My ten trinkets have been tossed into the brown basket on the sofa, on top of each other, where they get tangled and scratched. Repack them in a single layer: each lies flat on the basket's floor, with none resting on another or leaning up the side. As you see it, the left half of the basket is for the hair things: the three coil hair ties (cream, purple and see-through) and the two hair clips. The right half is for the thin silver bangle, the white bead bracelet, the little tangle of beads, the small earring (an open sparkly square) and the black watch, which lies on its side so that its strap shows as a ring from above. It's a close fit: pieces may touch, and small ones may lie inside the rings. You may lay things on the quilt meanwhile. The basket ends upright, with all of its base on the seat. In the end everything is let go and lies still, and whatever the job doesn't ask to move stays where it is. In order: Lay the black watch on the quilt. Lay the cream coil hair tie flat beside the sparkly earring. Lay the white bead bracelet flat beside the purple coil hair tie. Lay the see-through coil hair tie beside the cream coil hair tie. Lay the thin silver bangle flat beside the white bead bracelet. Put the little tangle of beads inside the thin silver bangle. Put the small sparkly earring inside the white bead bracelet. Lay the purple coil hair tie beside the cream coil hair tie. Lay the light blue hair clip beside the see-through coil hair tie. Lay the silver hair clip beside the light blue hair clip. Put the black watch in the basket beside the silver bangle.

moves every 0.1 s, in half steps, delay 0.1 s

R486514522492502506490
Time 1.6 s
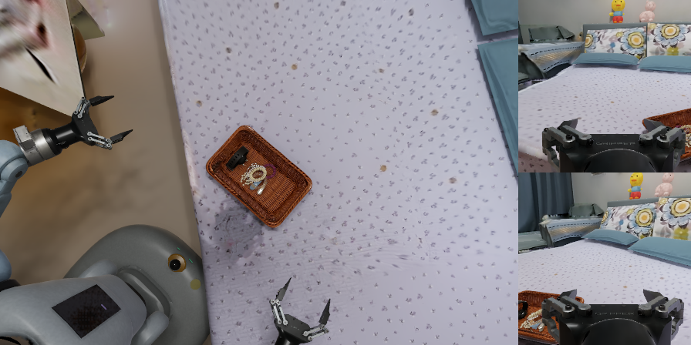C582 R531726217544526586589502454104e435739094 L413730326583529548550501414104e296737223

R471528544482504511490
R465514544489500506493e555474477
R463518544488500508486
R461534549481502512488
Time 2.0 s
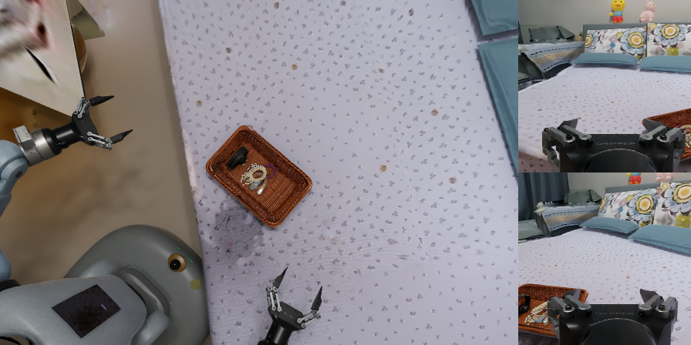C582 R527730223545536582587504450093e444735092 L413730326583529548550501414104e296737223

R452536559479500511491e655416478
R469520537488500505500
R469518537486498506487
R467528546484502512487e620474546
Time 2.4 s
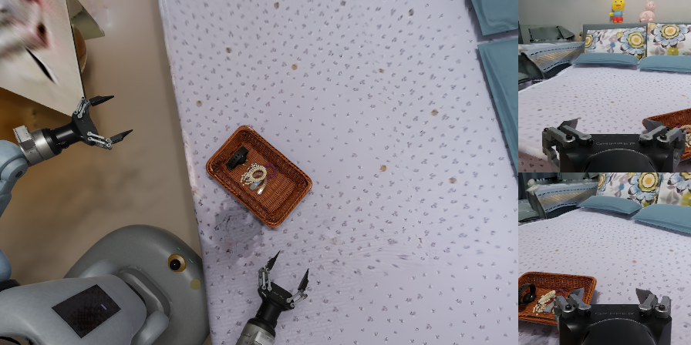C582 R521737232544548576585504448082e467723089 L413730326583529548550501414104e296737223

R459526557481502509491
R474514535489500503500
R474512541490500505488e571496561
R470528545484504512488e586506593
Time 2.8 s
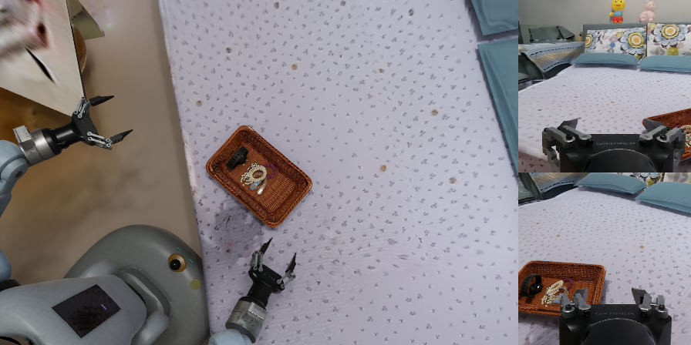C582 R514742240542559569584504445070e486722101 L413730326583529548550501414104e296737223

R466528558482502511491
R481512539490500505500
R478514539489500506487e541510580
R473528545483504509487e544516610
